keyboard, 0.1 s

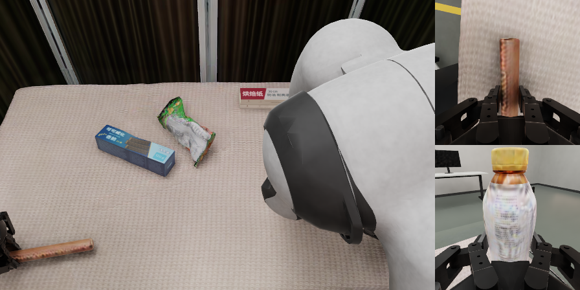R 394 701 299, 85 22 -48, -50 1 -87, 55. L -429 787 269, 0 100 -1, -18 1 98, 24. Camera 821, 0 82 58, 100 0 0

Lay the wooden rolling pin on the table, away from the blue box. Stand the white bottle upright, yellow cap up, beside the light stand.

R> f1 x25 L> f2 x16
